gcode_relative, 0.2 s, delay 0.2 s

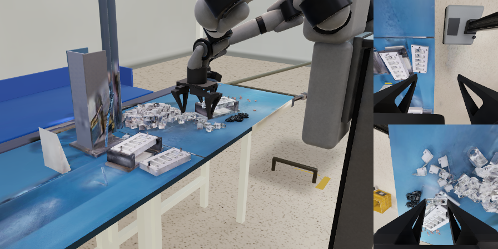R 497 -155 91, -13 -5 -99, 94 31 -14, 43. L 307 189 181, 0 1 -100, -100 -3 0, 89. Camera -277 1014 537, 56 -75 -36, -80 -60 1

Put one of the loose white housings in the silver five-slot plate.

T1 G91 G1 X4.8 Y-26.3 Z3.3 A-0.4 B1.2 C-11.6 S32.5
T2 G91 G1 X0.0 Y0.0 Z0.0 A0.0 B0.0 C0.0 S89.3
